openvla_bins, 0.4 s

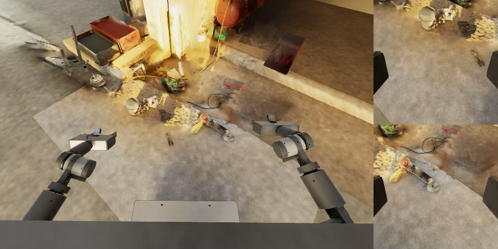R 385 -8 814, 0 -21 98, 100 1 0, 86. L -416 51 819, -4 -23 97, 100 2 4, 86. Base. Camera 1244, 0 -56 -83

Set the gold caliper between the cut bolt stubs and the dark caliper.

128 128 128 128 128 128 255 128 128 128 128 128 128 255 143 126 121
